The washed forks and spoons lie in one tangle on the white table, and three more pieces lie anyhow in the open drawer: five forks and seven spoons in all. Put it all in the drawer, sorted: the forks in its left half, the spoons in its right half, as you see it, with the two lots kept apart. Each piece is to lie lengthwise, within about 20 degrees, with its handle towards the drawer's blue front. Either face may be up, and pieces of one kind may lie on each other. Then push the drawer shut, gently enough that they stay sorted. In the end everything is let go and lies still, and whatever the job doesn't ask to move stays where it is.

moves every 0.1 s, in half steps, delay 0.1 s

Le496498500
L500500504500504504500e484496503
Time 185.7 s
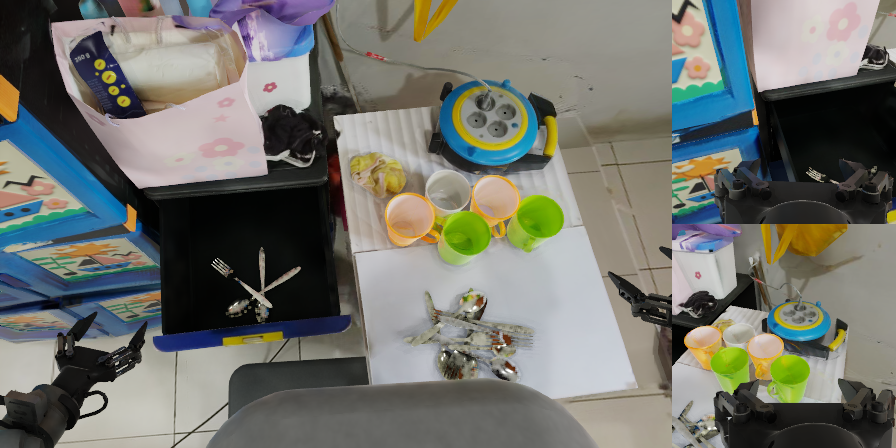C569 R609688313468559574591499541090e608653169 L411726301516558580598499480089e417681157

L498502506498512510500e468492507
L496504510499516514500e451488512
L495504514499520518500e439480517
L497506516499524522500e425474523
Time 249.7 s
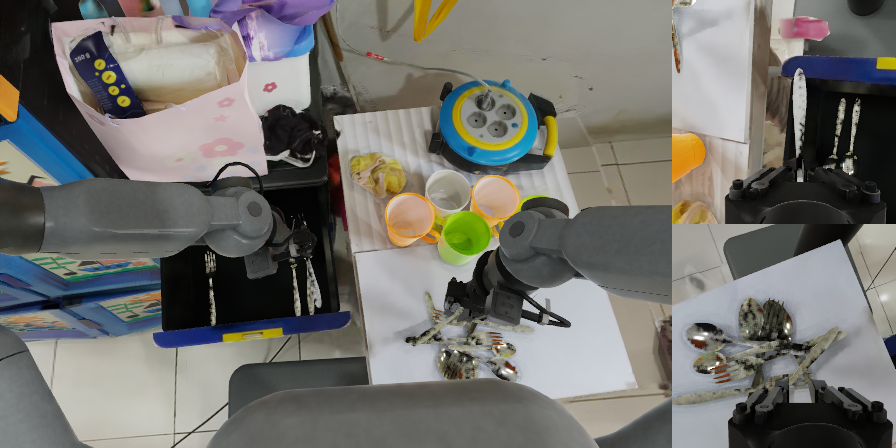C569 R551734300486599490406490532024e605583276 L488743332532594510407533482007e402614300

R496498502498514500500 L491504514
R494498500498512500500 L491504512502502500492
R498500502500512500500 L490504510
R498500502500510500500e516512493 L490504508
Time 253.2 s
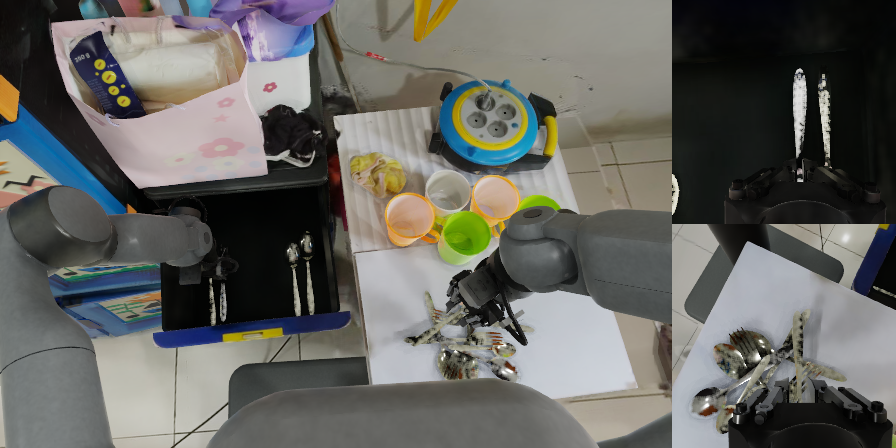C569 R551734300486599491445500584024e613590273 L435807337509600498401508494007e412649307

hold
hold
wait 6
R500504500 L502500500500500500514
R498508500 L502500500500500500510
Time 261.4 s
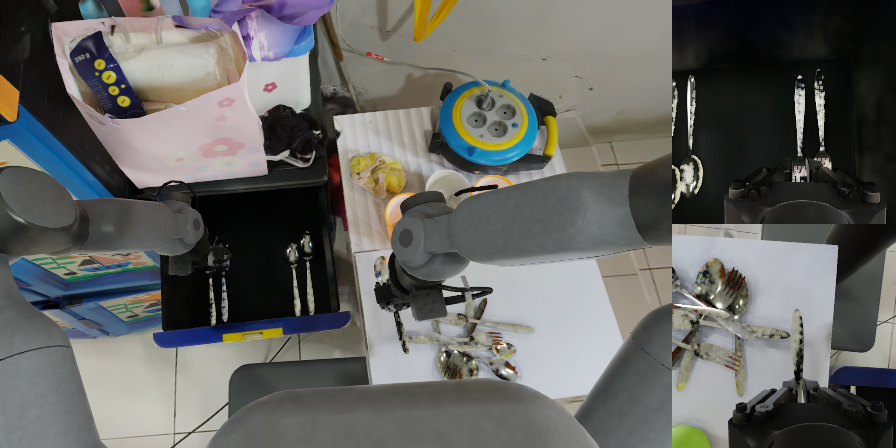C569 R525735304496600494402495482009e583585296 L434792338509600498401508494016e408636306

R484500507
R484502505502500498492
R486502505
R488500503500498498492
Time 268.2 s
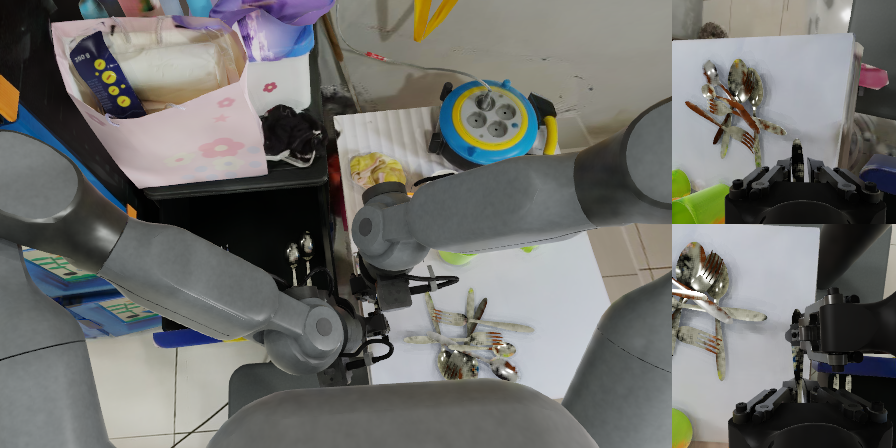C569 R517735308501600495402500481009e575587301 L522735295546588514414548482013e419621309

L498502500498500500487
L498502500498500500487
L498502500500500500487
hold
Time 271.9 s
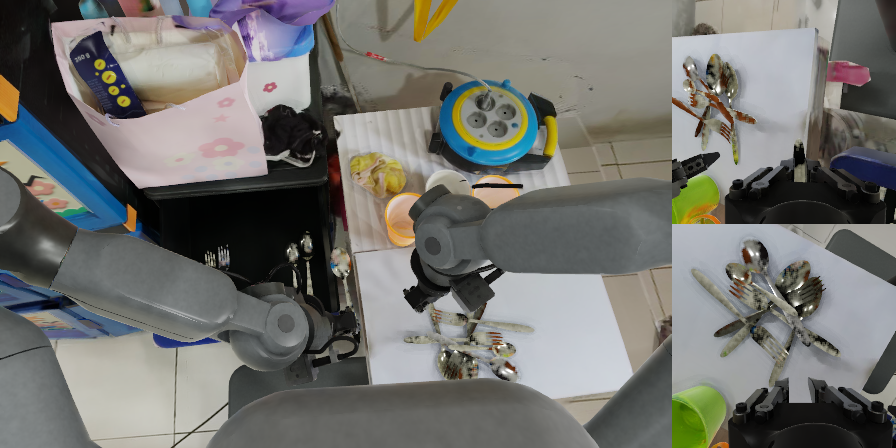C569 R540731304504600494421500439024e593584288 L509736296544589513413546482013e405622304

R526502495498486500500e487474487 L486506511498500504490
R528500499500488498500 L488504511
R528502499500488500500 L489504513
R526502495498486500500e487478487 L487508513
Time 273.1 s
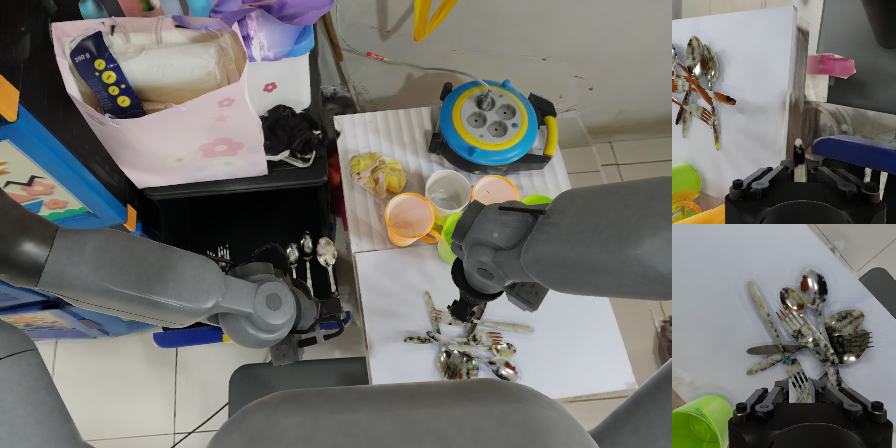C569 R556732301506600494444498417024e589575282 L503739302540591512411542482013e401621301

R524502497500488500500e456474500 L489506515500502504490
R538500500500484496500 L487508517
R532502495498484498500 L485508521
R530502497500486500500e492492494 L483508519500500504490
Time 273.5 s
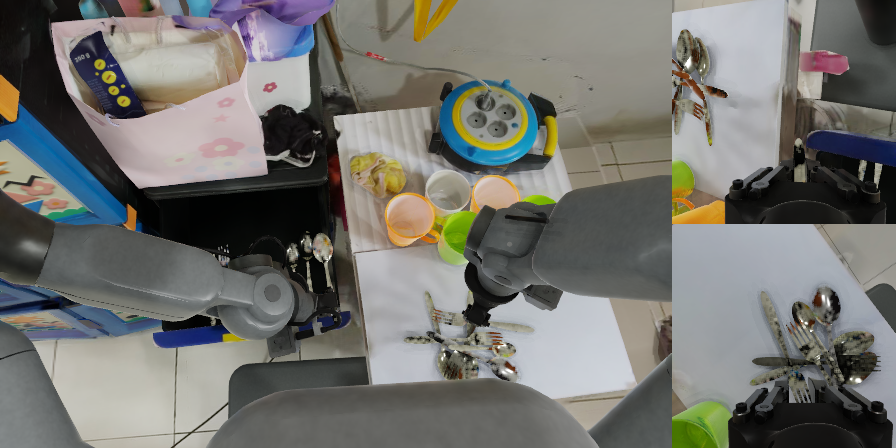C569 R561733300507600493455497411024e585573282 L500740305538592511410540483013e401620301

R522502499500490500500e492492496 L487506515
R526500497498490498500 L487506519500500504490
R524500497498486500500 L483508519
R524502501500488500500 L483508523500500504490
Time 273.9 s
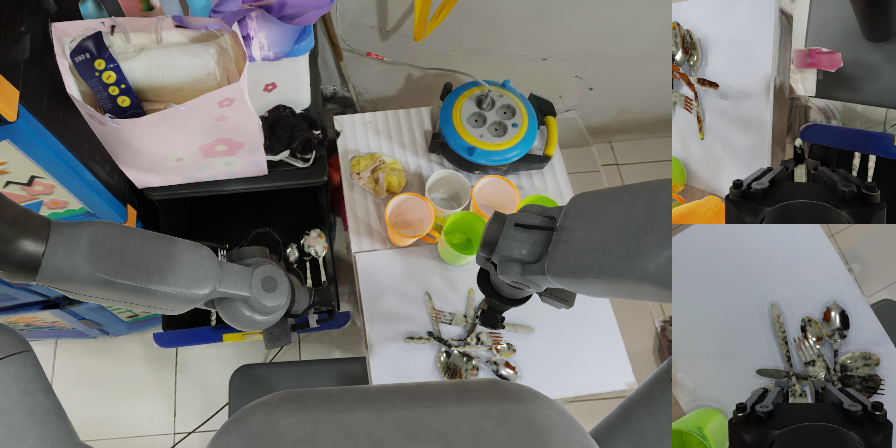C569 R566733299508599493462496407024e585572281 L498741307537592511409538484013e400620301

R522502501500490500500 L485508519
R520502499500490500500 L485508517500500504490
R518500501500492500500e524506489 L485508515
R512500499500494500500e530508489 L489504515
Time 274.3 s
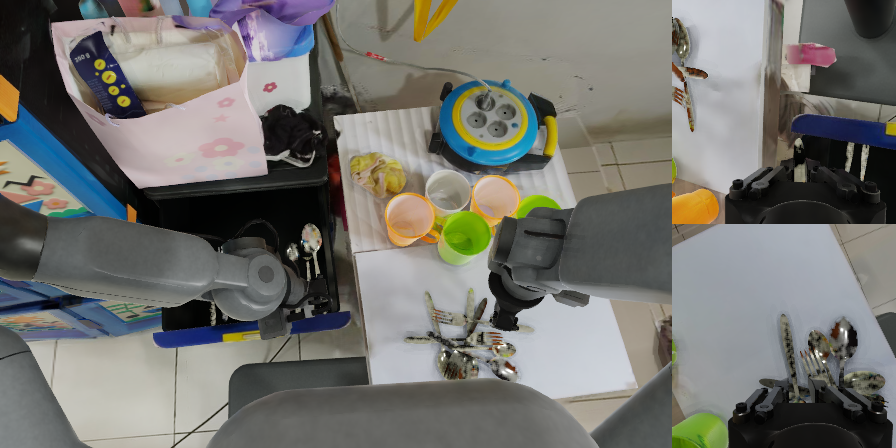C569 R570733298509599493470496405024e586572280 L495742310535593510408536484013e400619300

R508502502500496502500 L491504512500502502490
R510502500500494500500 L491504512
R512500501500494500500 L491504512500500504490
R510500500500494500500e522506489 L490504510
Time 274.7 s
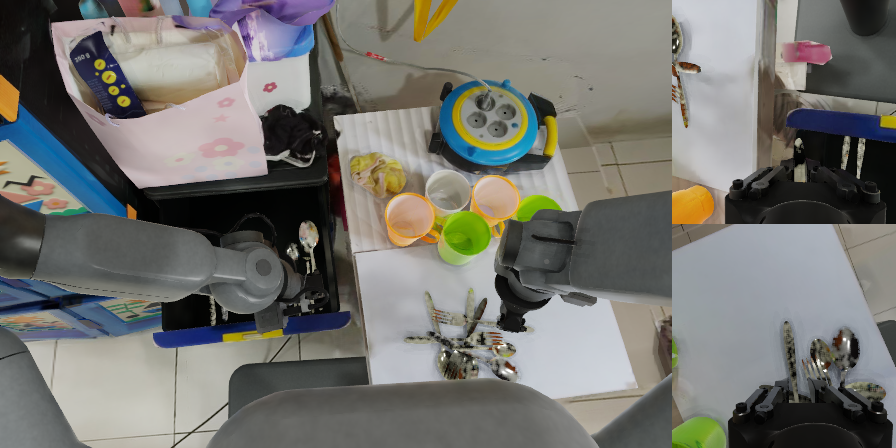C569 R572734298509599493474495404024e590573278 L494743312533594510407534484013e399619300

R510500502e526508489 L494504510
R504502500500496502500 L492504510
R506500502500494502500 L492504510
R510500500500496500500 L490504510500500502490
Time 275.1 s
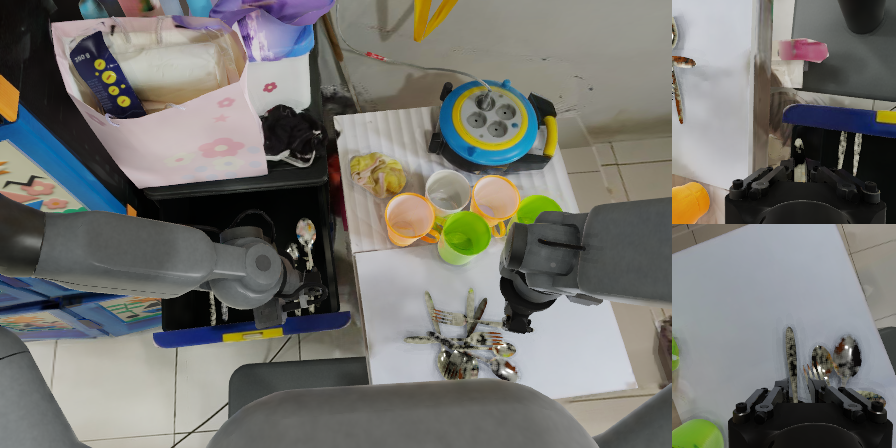C569 R574734297509599493478495403024e593574277 L492744314533594510407534484013e399618300

R510500502500496500500e522508491 L492504510
R510500502500494500500e526510489 L492504510
R506502502500496502500 L492504508500502502490
R508502502500496502500 L490504510
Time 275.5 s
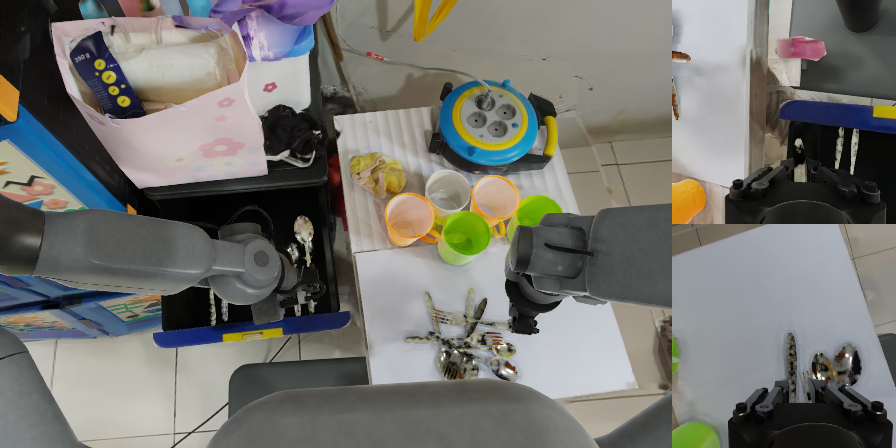C569 R576734297509599493481495402024e595574275 L491744315532594509407533485013e399618300

R510500502500496500500 L491504512500500504490
R506500502 L492504508
R502500504e518508493 L498502504
Re518508493
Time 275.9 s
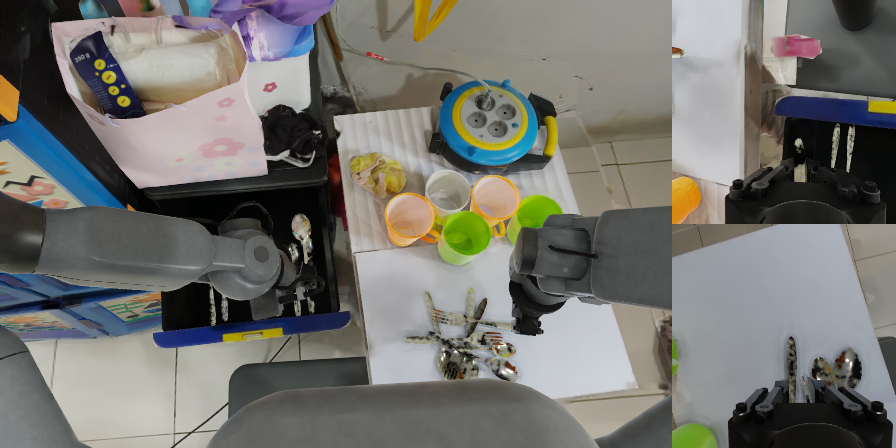C569 R578734297510599493483494402024e596575275 L490745316530595509406532485013e400618300

R496500506
R498498504
R498498504
hold
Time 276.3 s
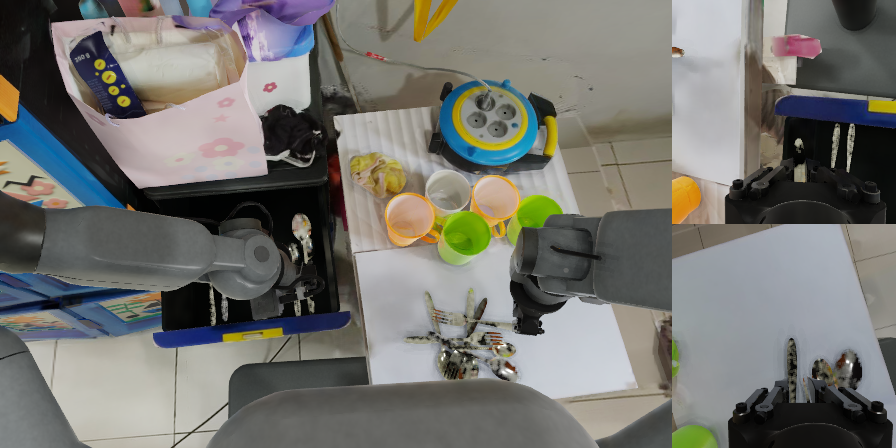C569 R577734297510599493483495402024e597575274 L490745316530595509406531485013e400619300

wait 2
L494518510502498500490e502510504
L481566533504496502490e515536517
L460630556508492506490e533570531
L437680565513494511490e548598538
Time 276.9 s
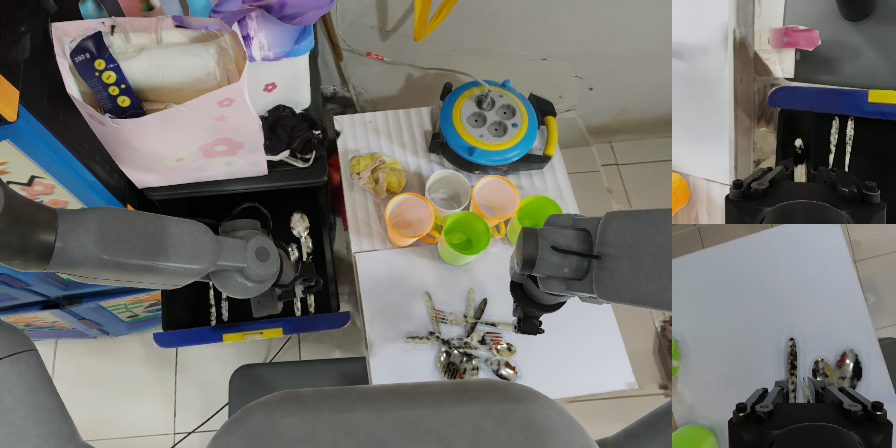C569 R577734297510599493483495402024e597575274 L486763325528595515406531484013e405629304

L420706554517502515490e556618534
L420704538519510515490e559626523
L429680519519516513490e554618510
L448638508514518509490e544596502
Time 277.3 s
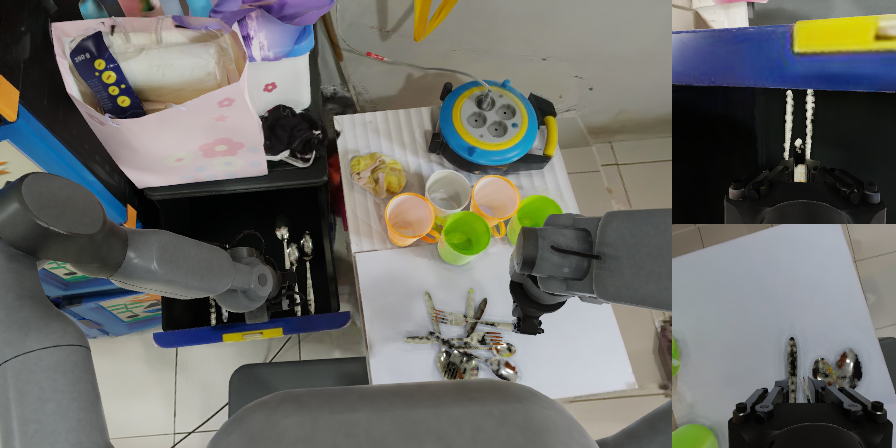C569 R577734297510599493483495402024e597575274 L474797331523594525403525495013e414646308

L470584499508512506490e528560497
L488532505504504502490e512524497
L498506502
hold
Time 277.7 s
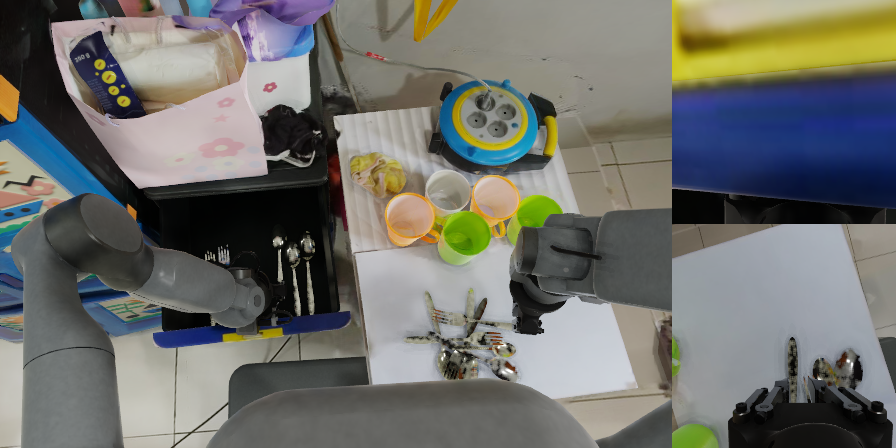C569 R577734297510599493483495402024e597575274 L470808331522594527403522501013e419656308

hold
hold
R500506500 L502500500500500500514
R502512500 L500500500500500500510
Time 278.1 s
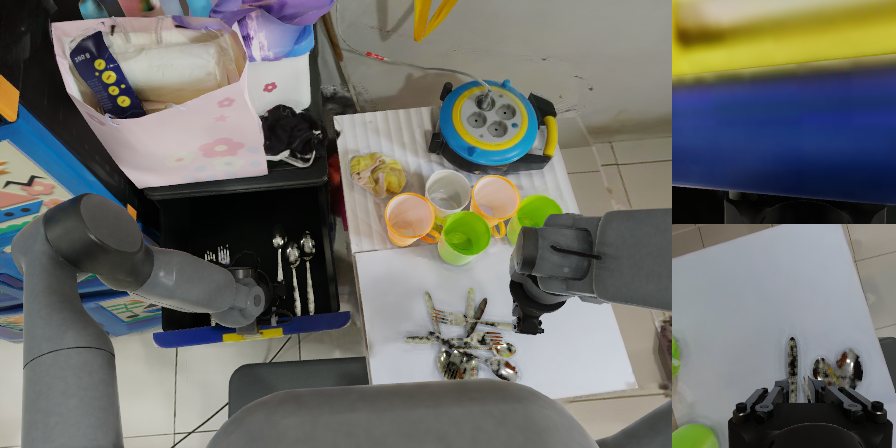C569 R577734297509599493483495402024e598576275 L470808332522594527403522501017e419656308

R504514500 L500500500500500500508
R502514498502498500500
R502520500e520520505 L496490496
R502524492e522526509 L494480492
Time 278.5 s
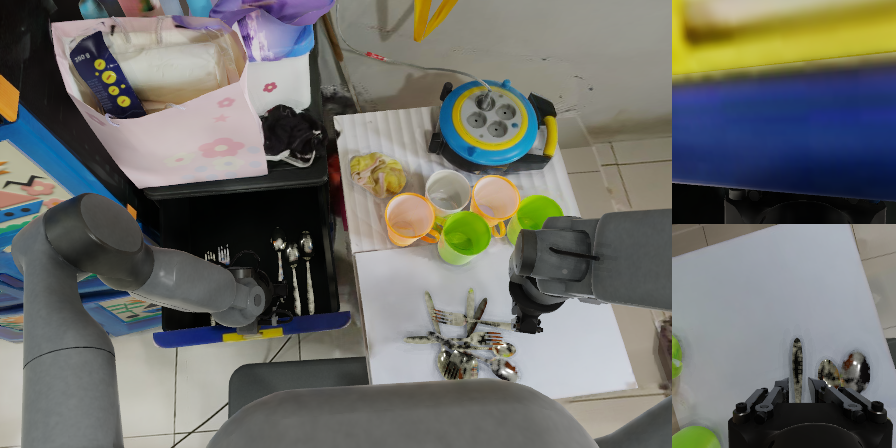C569 R578737298510599495484496401024e599578276 L470807331522594527403522501021e418656308

R500520494 L496482494
R502516498502502500500 L496484492
R504518500 L496482492
R502518494 L494480492
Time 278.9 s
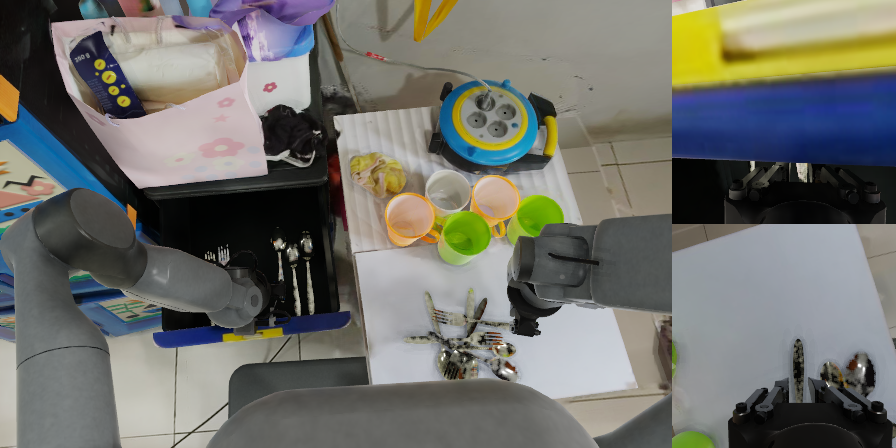C569 R578741298509599496483498401024e602581277 L469803330522594527403522501021e417653308

R502516494500500500500 L496482492
R502510498 L496490494
R502510496 L498490494
R504510498 L496488494
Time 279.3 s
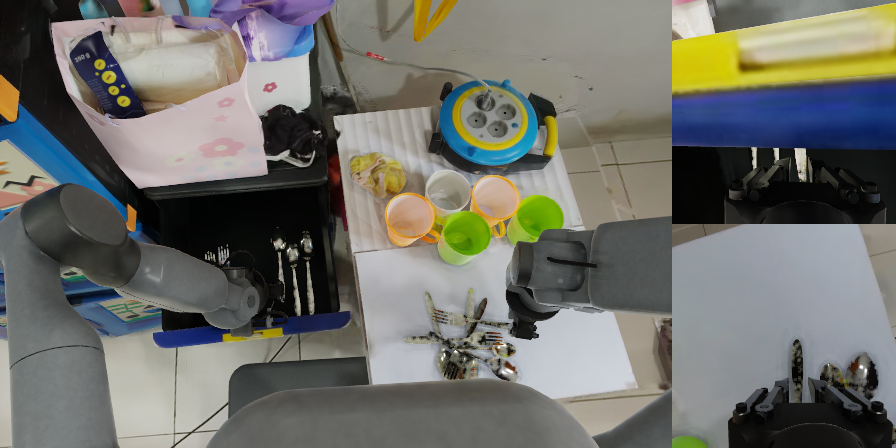C569 R578743298509600496483498401024e603584279 L468801329522594527403522501021e415650308

R504510498502500498500 L496486496
R502508500 L498488496
R500508494 L498490496
R500508494 L498492494
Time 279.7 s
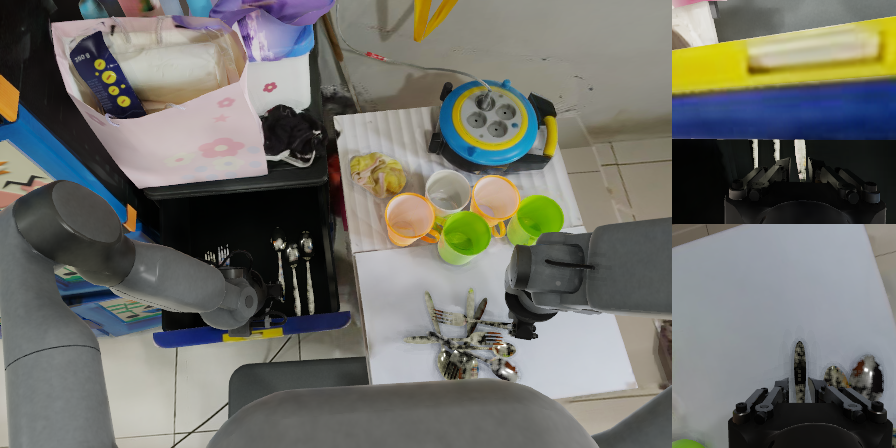C569 R579745298510599497484499401024e603585280 L468798329522594527403522501022e414648308

R502508496 L496490496
R502508498 L498490496
R502508500 L496490496
R502508498 L498492494
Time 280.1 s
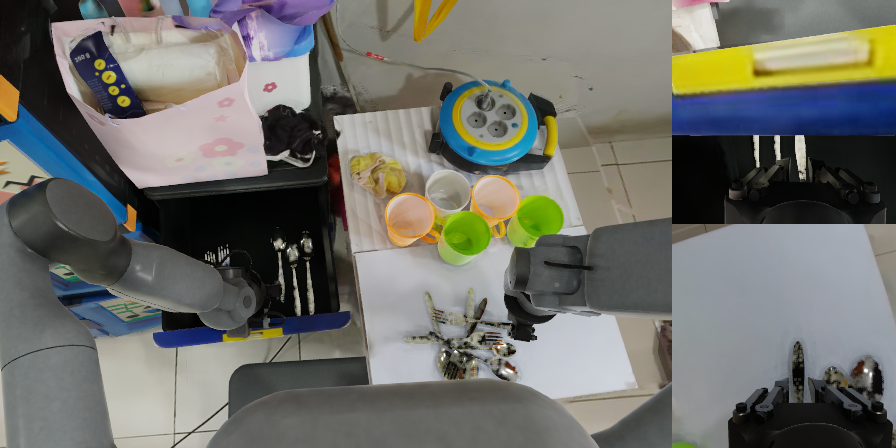C569 R579746298510599497484499401024e604586281 L467796328522594527403522501022e414646308

R502508498 L496490496
R502506498502500500500 L498490496
R502506500 L496490496
R502508494 L498490496
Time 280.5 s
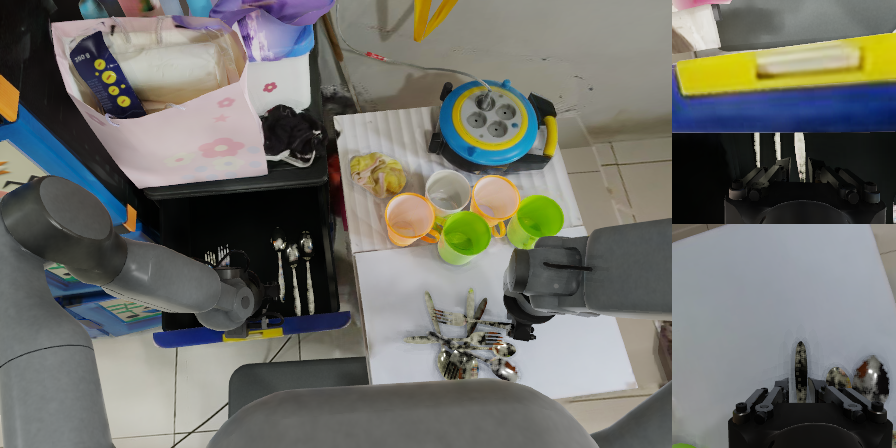C569 R579747298510600499484500401024e604587281 L467795328522594527403522501022e413645308

R502506494 L498494496
R502502496
hold
hold
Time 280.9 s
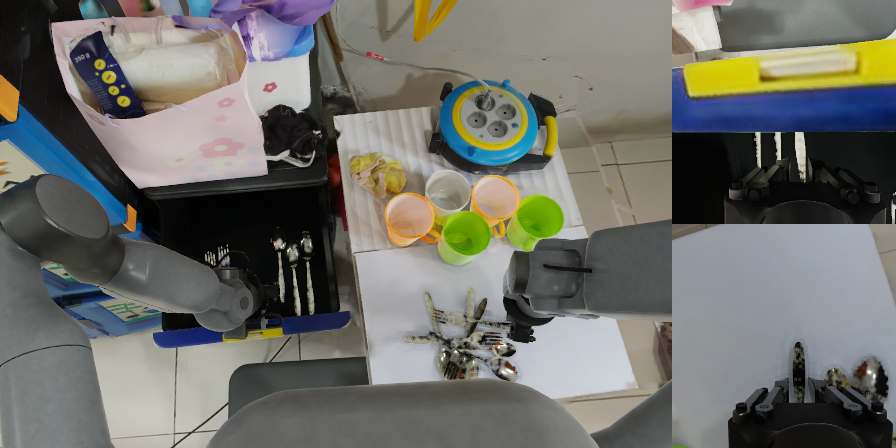C569 R579748298510600498484500401024e604588282 L467794327522594527403522501022e413644308

R502502498500500500476
R502502498500500500476
R502502498500500500487
R502502498500500498488
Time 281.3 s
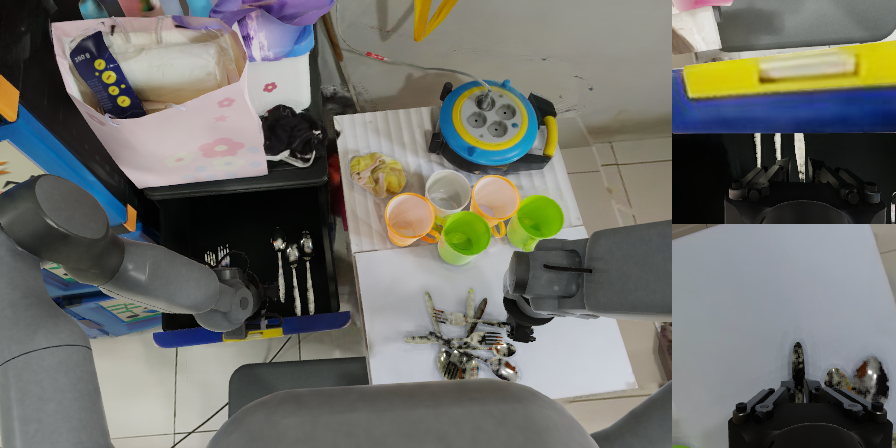C569 R579748298510600499484500401013e604588282 L467794327522594527403522501022e413644308

R502502498500500498488
R502502496498500500488
R502502496
R502500496
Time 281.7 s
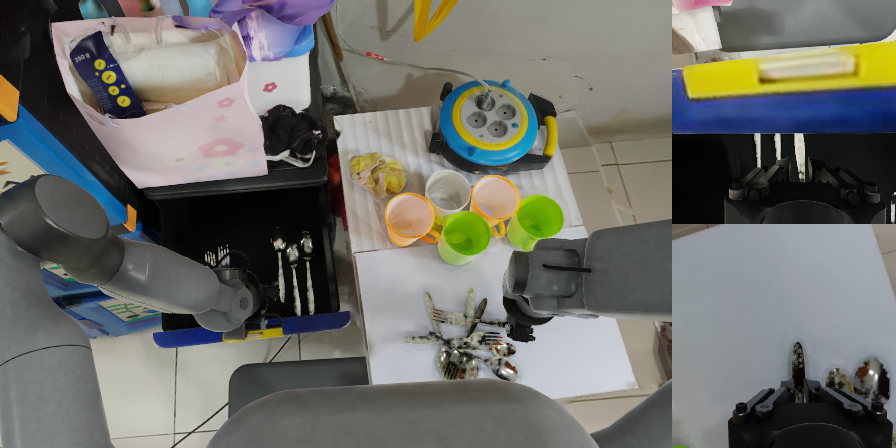C569 R579748298510600498484500401013e604588282 L467794327522594527403522501022e413644308

R502500496
R502500496
R502502498
R502502498
R502500496
R502500496
hold
R502490498
R500478498
R496472498500502498490
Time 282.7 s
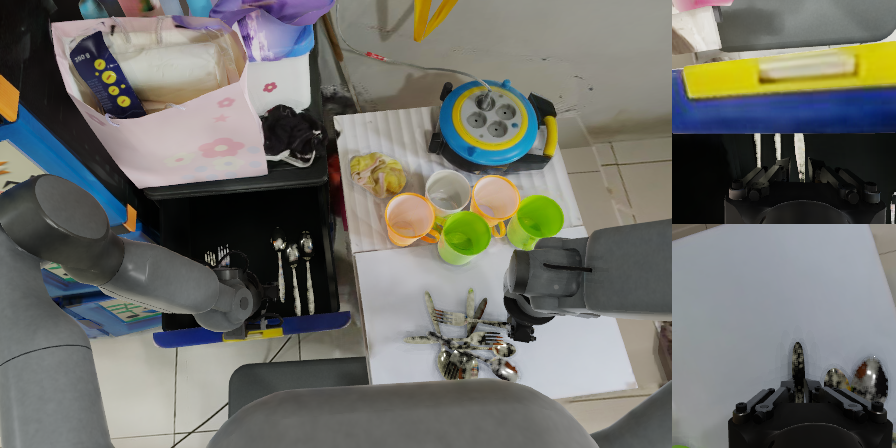C569 R579746298510599498484499401013e604586281 L467794327522594527403522501022e413644308

R494472498498504498490
R490470498498502498490
R490470504498502496490
R490470502e470470497
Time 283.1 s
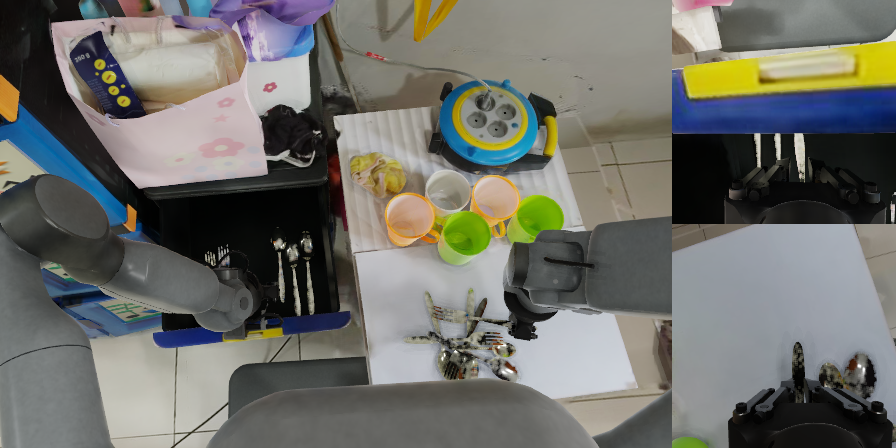C569 R578740297512599495481498402013e601582278 L467794327522594527403522501022e413644308

R490470504498502498490e466468498
R494470500496504496490
R496478500
R486488503502506500490
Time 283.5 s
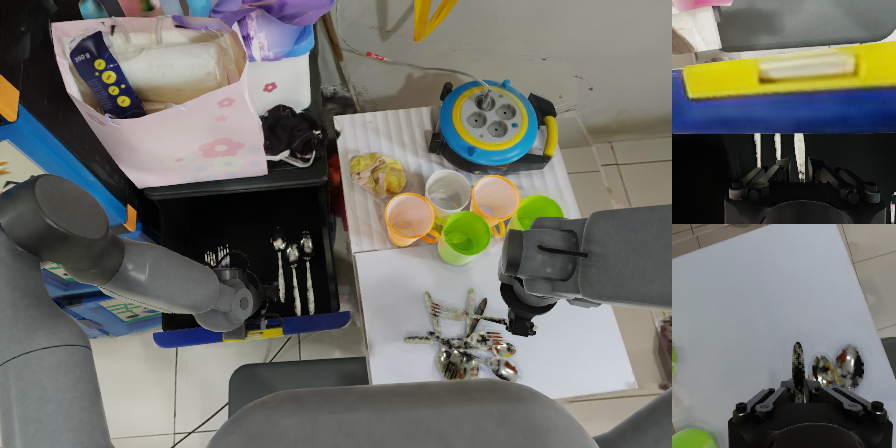C569 R576735297513599493478496402013e596577278 L467794327522594527403522501022e413644308

R476494499504514500490e484490505
R468496497504514502490e478490509
R470496495504512502490
R474498495504512502490
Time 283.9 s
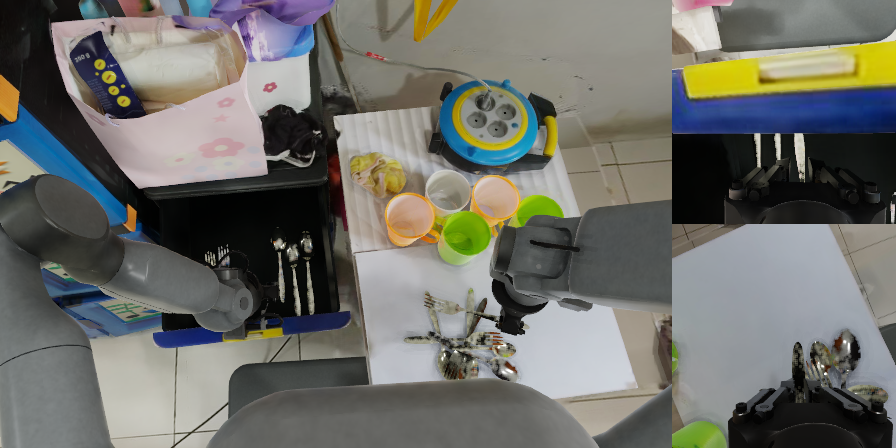C569 R571734298512599495469499405013e594575278 L467794327522594527403522501022e413644308

R472500495502512502490e474490509
R470500495502514504490e467488514
R474500495504514500490
R472500493504514502490
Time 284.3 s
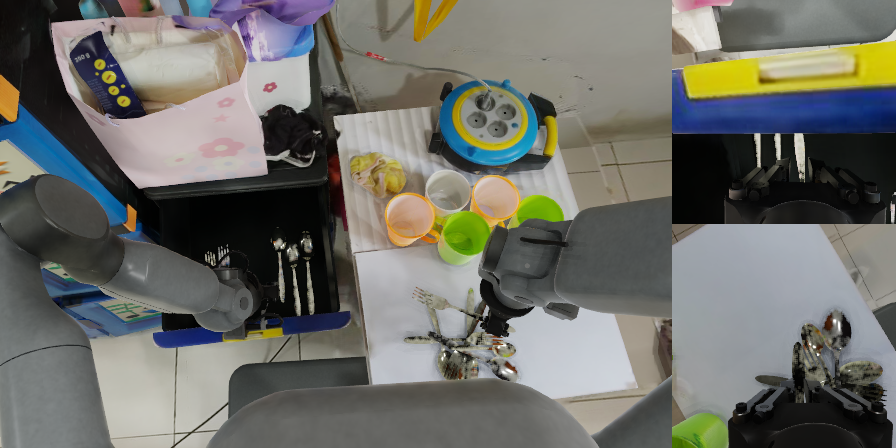C569 R564734297509600497457502410013e591574279 L467794327522594527403522501022e413644308

R474502493502510502490
R476502495502512502490e470492511
R472502493502514504490e467490514
R476500493504514502490
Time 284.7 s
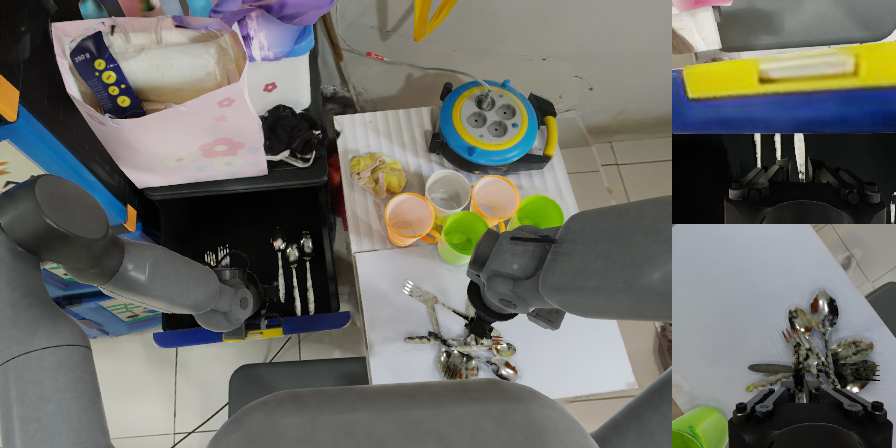C569 R559734297507600499448503415013e588574281 L467794327522594527403522501022e413644308

R472502493504514502490
R474502493502512502490
R474502495502512502490
R472500495502514504490e484498511
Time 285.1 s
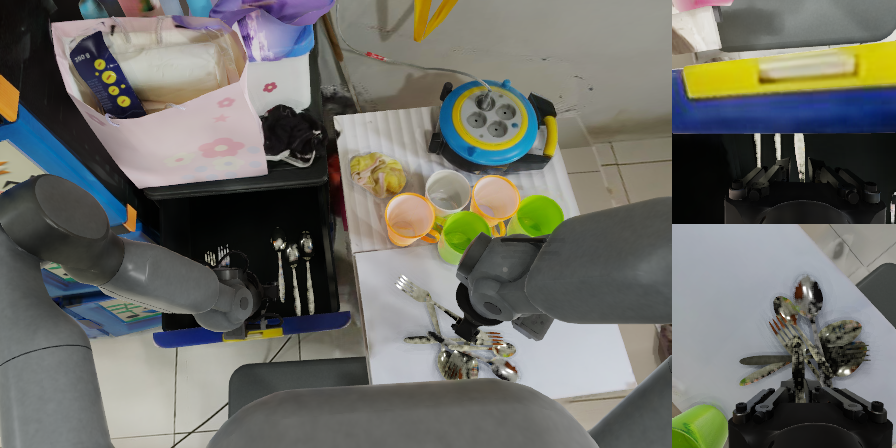C569 R553734297505600501439504421013e586574283 L467794327522594527403522501022e413644308

R470500493502514504490e484498511
R472502495502514502490
R476502493502510502490
R476502493502510502490
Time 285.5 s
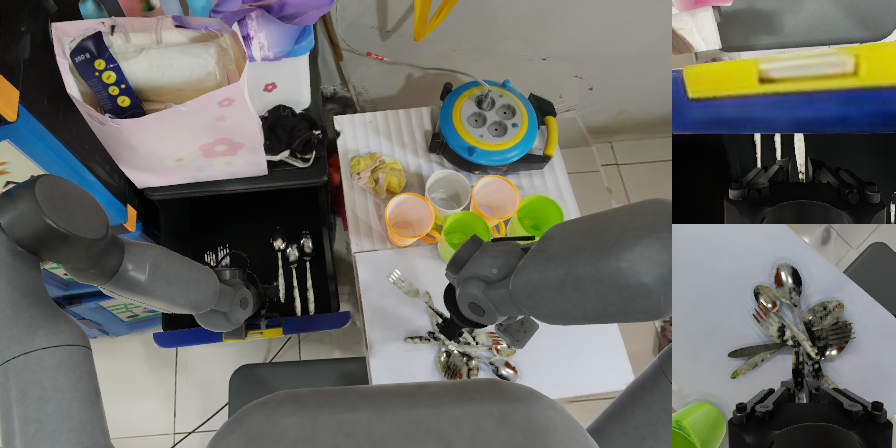C569 R549734296503600503432504427013e584574284 L467794327522594527403522501022e413644308

R472502493502514504490
R470502493502516504490
R470502491502516504490
R476502493502510502490
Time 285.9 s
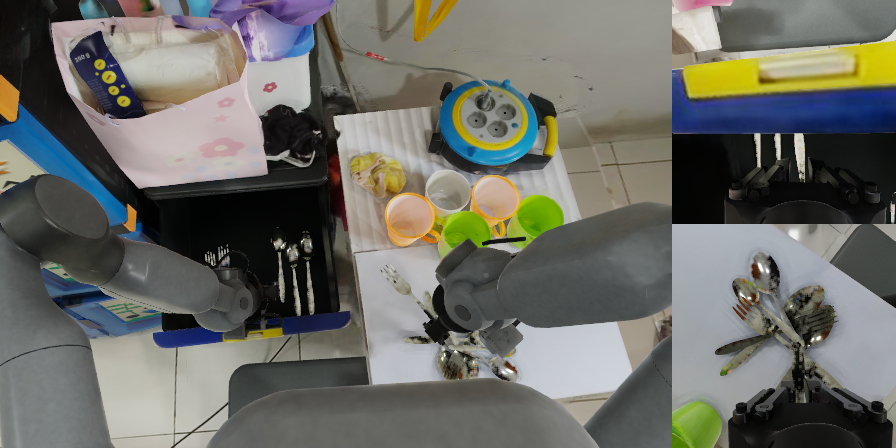C569 R542734296501600505423504436013e582575286 L467794327522594527403522501022e413644308

R478502493500510502490
R476500495500512504490
R476500495502512504490
R478502493502510502490
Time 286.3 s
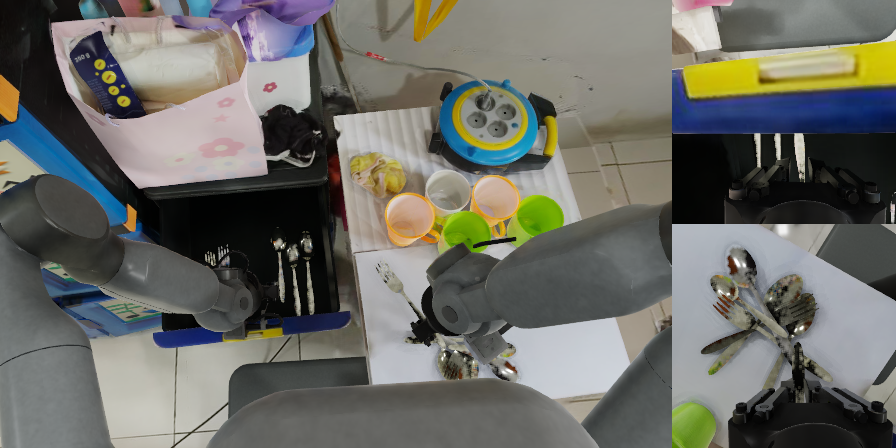C569 R538734296499600507418503443013e581576288 L467794327522594527403522501022e413644308

R480502491500508502490
R482502495500508502490
R486502497500506502490
R488502495500506502490
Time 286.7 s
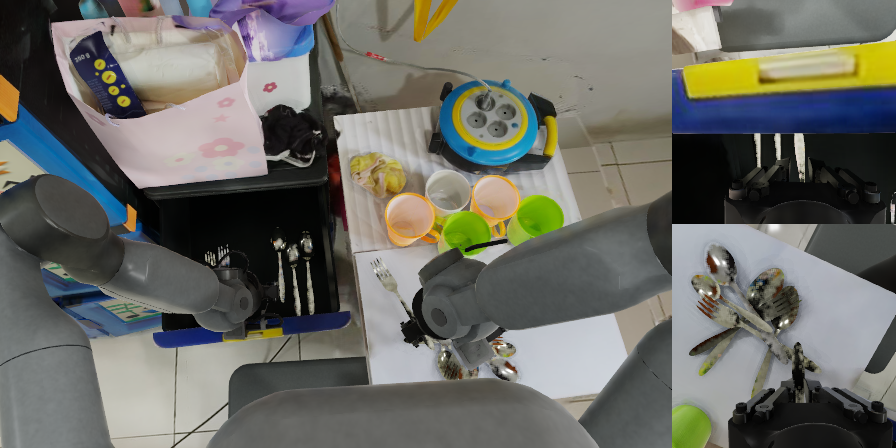C569 R535735295498600508414502449013e580577290 L467794327522594527403522501022e413644308

R488500495500506502490
R488500495500504502490
R490500496500504502490
R490502494500506500490
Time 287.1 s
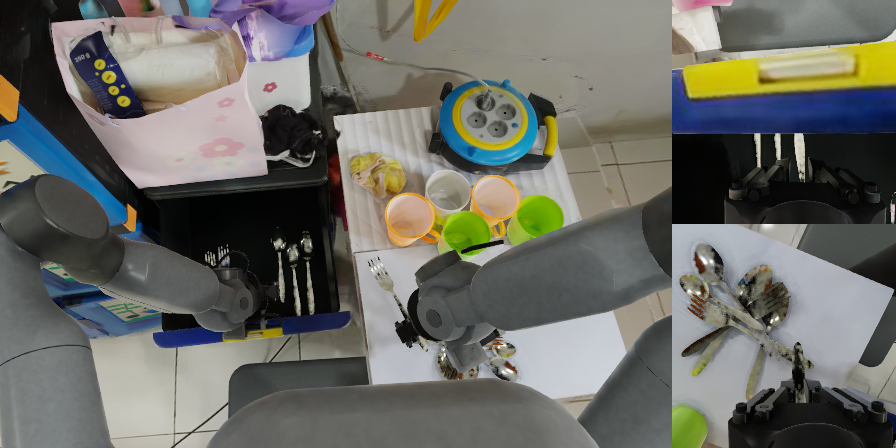C569 R532735295497600508412501452013e580578291 L467794327522594527403522501022e413644308

R490502494500506500490
R490502494500504502490
R490500496500504502490
R490500494500506502490
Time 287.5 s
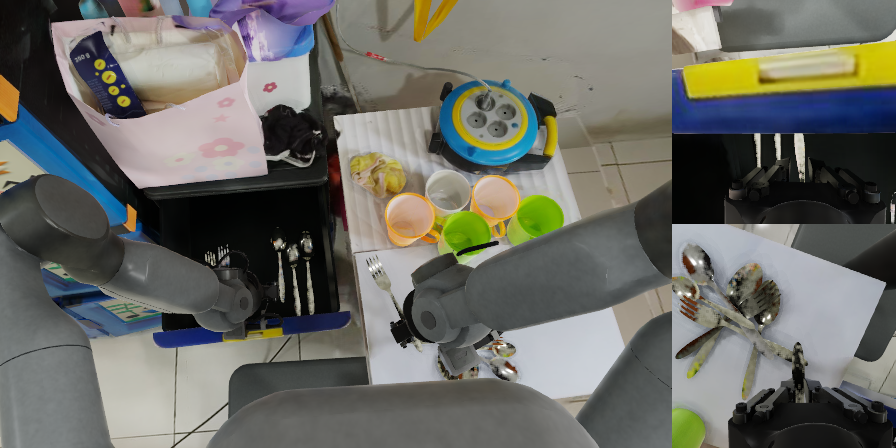C569 R530735295496600509410501456013e579578292 L467794327522594527403522501022e413644308

R490502496
R490502494500504500490
R490500496500506500490
R490500494500504502490
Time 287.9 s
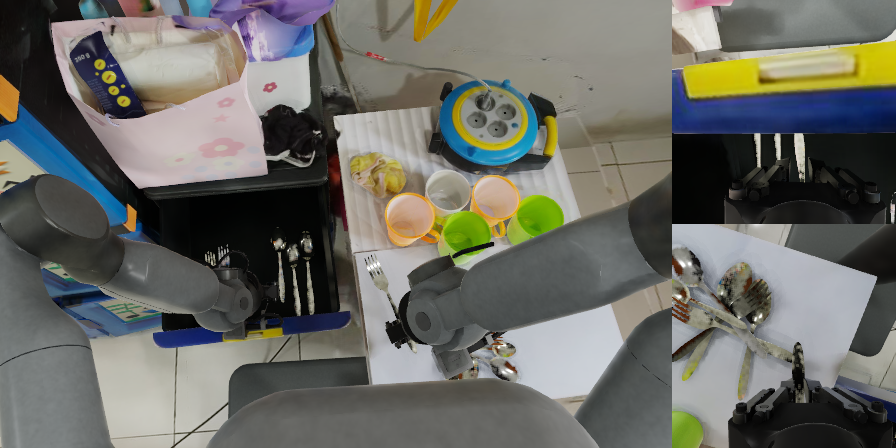C569 R528735295496599510409500459013e578579292 L467794327522594527403522501022e413644308

R494502496
R498502494
hold
hold
